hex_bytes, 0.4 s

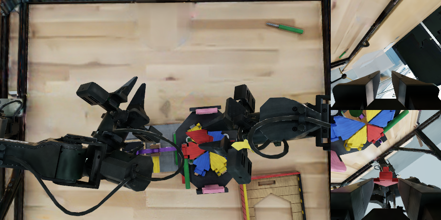R 60 605 -21, -83 53 -16, -20 -56 -81, 37. L -78 628 85, 38 35 85, -64 -57 52, 19. Camera 870, -3 100 5, 100 3 0

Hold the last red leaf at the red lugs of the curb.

95589167F84D6BB2F7FFF800800800800800800C00
